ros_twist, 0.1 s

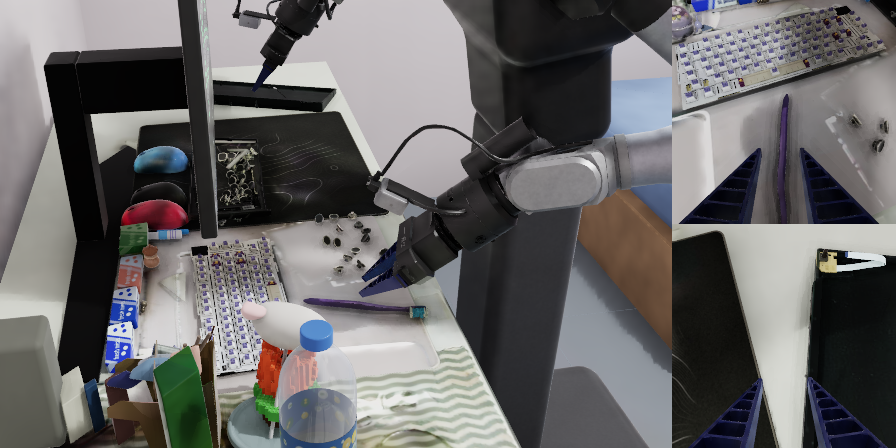R 310 -651 64, 57 -13 -81, -26 -96 -3, 42. L 232 137 47, 74 -24 -62, -31 -95 -1, 37. Camera 444 1051 688, -16 -85 -50, -98 18 0

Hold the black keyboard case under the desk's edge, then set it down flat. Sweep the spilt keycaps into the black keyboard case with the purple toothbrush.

right_twist: {linear: {x: -0.007, y: -0.047, z: -0.027}, angular: {x: 0.10, y: 0.16, z: -0.24}}
right_gripper: {position: 0.036}
left_twist: {linear: {x: 0.000, y: 0.000, z: 0.000}, angular: {x: 0.00, y: 0.00, z: 0.00}}
left_gripper: {position: 0.036}
